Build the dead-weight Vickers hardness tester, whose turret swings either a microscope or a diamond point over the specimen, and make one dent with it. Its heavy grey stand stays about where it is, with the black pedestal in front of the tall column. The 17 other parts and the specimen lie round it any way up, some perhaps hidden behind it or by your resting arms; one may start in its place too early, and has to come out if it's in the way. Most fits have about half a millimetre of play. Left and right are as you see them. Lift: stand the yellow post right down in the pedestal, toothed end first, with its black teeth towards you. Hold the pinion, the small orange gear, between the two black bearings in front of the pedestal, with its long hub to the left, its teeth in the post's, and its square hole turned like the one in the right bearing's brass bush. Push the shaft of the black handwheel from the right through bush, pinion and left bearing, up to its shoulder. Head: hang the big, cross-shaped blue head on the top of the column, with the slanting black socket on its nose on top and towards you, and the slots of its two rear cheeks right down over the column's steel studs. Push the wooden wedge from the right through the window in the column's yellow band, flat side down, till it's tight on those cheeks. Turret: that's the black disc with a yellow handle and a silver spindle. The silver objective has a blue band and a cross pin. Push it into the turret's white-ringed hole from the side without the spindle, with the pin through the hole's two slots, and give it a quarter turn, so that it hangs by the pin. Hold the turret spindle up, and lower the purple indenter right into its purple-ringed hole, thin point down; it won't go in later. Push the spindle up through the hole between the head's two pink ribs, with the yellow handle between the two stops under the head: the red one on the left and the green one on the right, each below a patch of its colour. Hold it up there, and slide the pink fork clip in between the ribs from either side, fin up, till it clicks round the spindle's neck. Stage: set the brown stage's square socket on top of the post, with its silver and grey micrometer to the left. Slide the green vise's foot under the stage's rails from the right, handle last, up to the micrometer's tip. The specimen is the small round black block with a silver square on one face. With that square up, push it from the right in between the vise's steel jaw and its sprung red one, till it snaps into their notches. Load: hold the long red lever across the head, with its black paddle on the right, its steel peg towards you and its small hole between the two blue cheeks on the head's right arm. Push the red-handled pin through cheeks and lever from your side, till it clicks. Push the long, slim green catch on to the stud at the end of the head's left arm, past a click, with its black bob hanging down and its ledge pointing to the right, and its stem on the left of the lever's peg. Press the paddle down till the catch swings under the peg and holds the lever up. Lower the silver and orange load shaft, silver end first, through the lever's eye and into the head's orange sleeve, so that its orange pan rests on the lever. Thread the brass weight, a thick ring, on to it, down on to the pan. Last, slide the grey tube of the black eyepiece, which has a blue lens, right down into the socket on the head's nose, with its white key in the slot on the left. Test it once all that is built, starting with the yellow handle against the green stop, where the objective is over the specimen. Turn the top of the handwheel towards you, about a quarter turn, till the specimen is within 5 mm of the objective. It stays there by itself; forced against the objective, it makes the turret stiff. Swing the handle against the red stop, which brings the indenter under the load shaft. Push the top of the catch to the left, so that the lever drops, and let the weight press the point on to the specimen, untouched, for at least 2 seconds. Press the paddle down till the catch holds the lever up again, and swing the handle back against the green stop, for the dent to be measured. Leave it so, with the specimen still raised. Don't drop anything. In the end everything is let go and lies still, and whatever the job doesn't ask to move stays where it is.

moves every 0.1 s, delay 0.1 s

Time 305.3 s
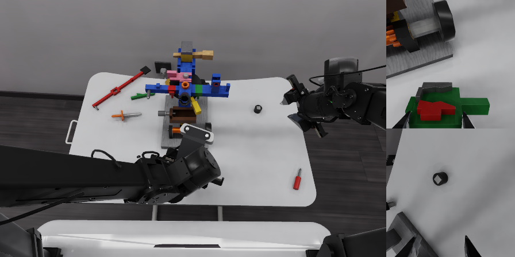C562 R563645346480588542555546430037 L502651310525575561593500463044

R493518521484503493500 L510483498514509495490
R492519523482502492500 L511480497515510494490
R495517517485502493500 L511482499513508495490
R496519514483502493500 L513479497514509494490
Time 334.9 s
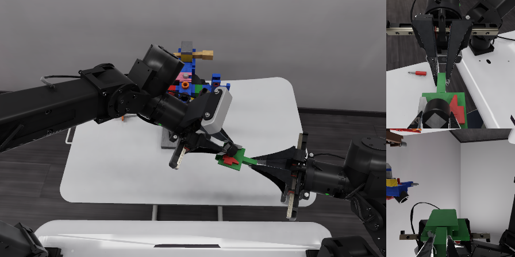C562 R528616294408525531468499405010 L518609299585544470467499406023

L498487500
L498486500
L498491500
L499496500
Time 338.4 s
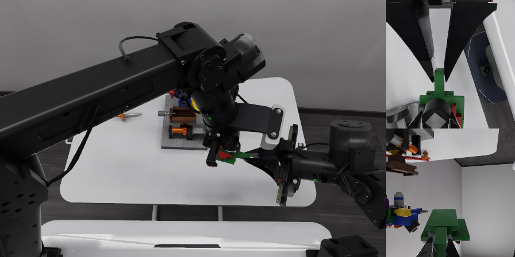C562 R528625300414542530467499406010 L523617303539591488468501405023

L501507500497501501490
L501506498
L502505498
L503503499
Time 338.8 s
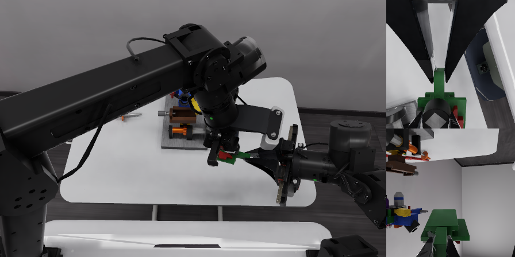C562 R528625300414542530467499406010 L522620304536592486468498405023

L501502499
L499501500
L496500501
L493500502500500500490
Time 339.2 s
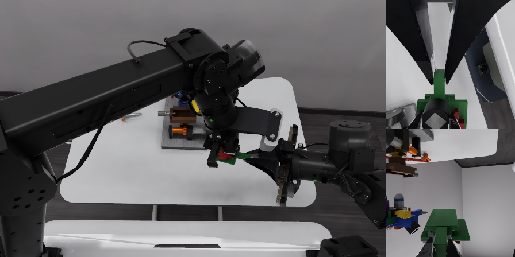C562 R528625300414542530467499406010 L522621304537592486468498405023

L491501503
L490501504
L488502505501499502490
L486503506501499504490
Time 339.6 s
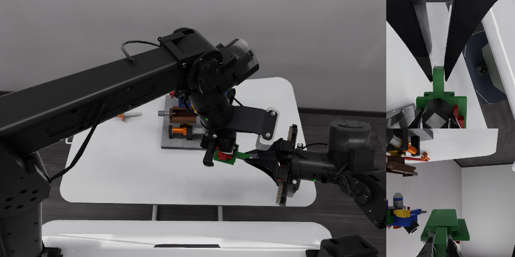C562 R528625300414542529467499405010 L521620304540591484467498406023

L484505507501499505490
L482506508502498505490
L482506508502498506490
L483506508502497507490
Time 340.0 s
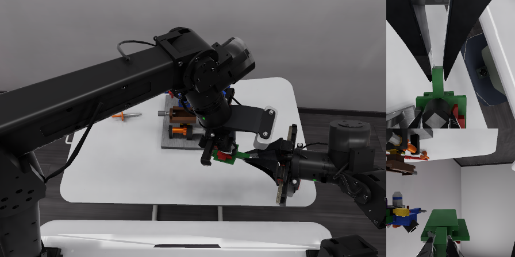C562 R528625300414541529468500405010 L521620303541590483466498406023

L484506508502497507490
L485506507502497506490
L487505507502498505490
L489504506502498504490
L490504506502498504490
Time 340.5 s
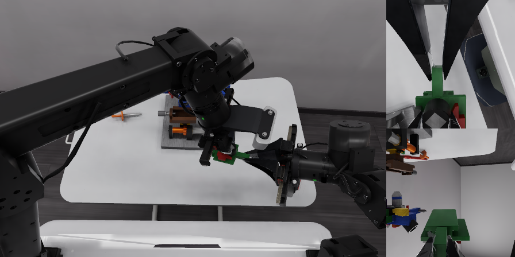C562 R528625300414541529468499405010 L521620303541590483466498406023

L490504506502498504490
L490504505502498504490
L489504505502498505490
L489504505502498505490
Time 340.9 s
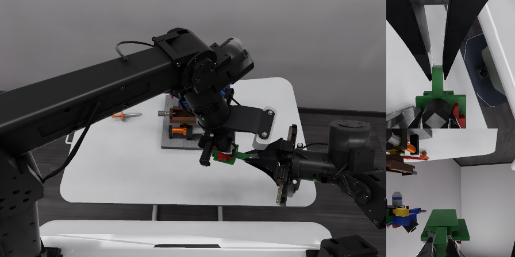C562 R528625300414541529468499405010 L521620303541589483466498406023

L489503505502498505490
L490503506502498504490
L490504506502498504490
L491503505502498504490
L492503505502499504490
L497501504
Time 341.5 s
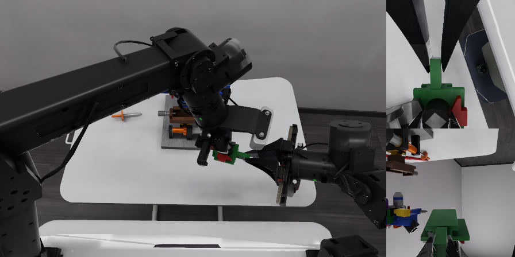C562 R528625300414542529467499406010 L519621304538591485467498406023

L502499500
L502500500
L502500500
L502500500
hold
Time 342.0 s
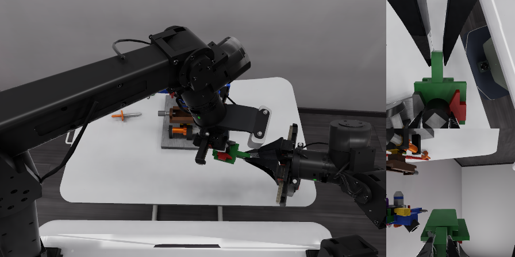C562 R528625300414542530467500406010 L518621305537592486467499406023

hold
hold
L501500499500500499522
L501500499500500499522
L502500499499500499518
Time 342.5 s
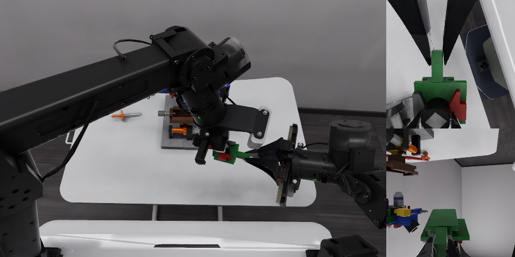C562 R528625300414542529467499405010 L516622307535593488469500405040

L508495493498501496500
L508495493497502496500
L506496495498501497500
L504497497
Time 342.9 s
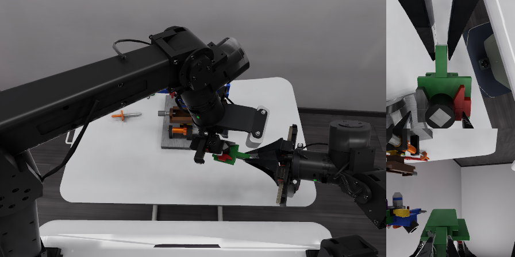C562 R528625300414542529468499405010 L517622305536592486468499405043

L502499499
hold
L499495500
L496490501
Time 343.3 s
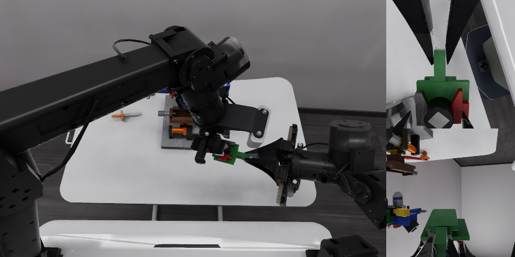C562 R528625300414542529468499405010 L518621305537592486468499405043

L493485502
L490481502
L489480502
L488480501
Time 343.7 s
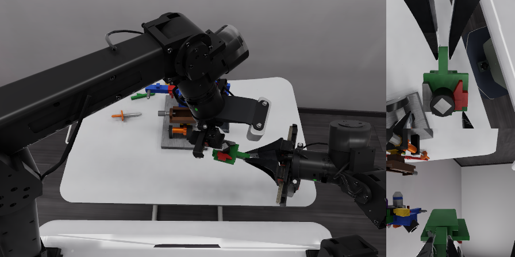C562 R528625300414542529468499405010 L516615306538591486468499405043

R498507513501496501490 L477486505500497502500
R496514526502492501490 L466493508500494503500
R495515533504490502490 L461497511500492504500
R496511534505489503490 L461502511501492504500
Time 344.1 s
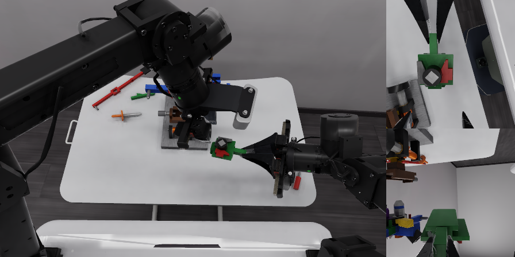C562 R527630307412541523474497403010 L506611309538592488474498403043

R497512533504489504490 L461507511501491504500
R498513532503489504490 L461508512502490504500
R499513531502490504490 L462509513503490503500
R500513531500491504490 L462509512502490502500
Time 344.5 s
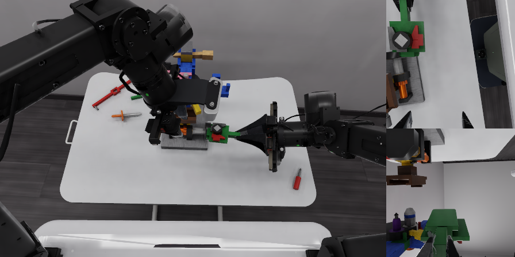C562 R526636321408537513486499401010 L492613312535593493486497401043

R500514530499492504490 L462510512502490502500
R500515529499493505490 L462510511502490501500
R500515528499493505490 L462510511502490500500
R500515528498494506490 L462509511503490500500
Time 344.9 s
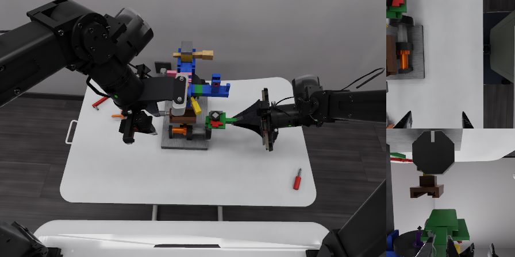C562 R526641333406534506494499400010 L480616315535594497498498400043

R493510518498496505490 L463509510502491499500
R487506509498497504490 L463509509502491498500
R482502507499498503490 L463509509502490498500
R488500505499499503490 L464508509503490498500
